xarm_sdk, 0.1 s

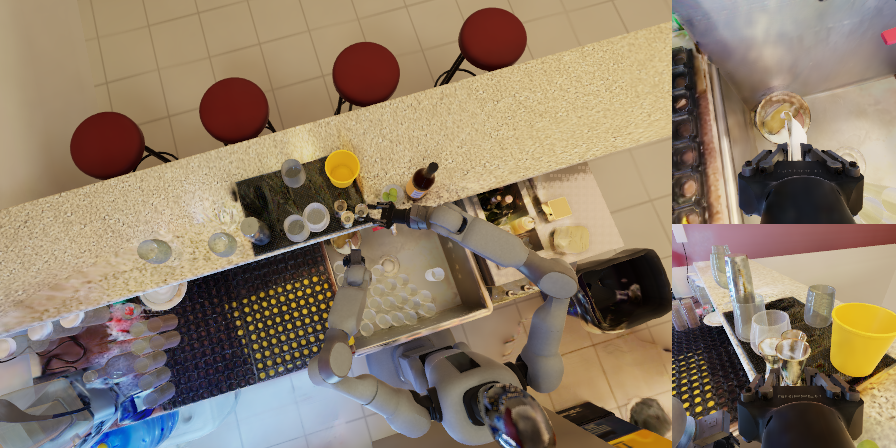R 671 174 721, 43 75 -50, 87 -50 0, 34. L 568 224 359, 37 -9 -92, -26 -96 -1, 18. Camera 449 338 1949, 17 -5 -98, -29 -96 0
right.set_servo_cartesian([670.8, 174.2, 721.2, -179.8, -59.7, 59.7])
right.set_gripper_position(284)
left.set_servo_cartesian([567.6, 223.7, 359.3, -179.5, -22.7, -15.5])
left.set_gripper_position(148)

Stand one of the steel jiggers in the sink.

right.set_servo_cartesian([658.6, 164.9, 721.8, -180.0, -59.8, 59.9])
right.set_gripper_position(0)
left.set_servo_cartesian([563.1, 226.2, 370.3, -179.1, -25.2, -14.2])
left.set_gripper_position(0)
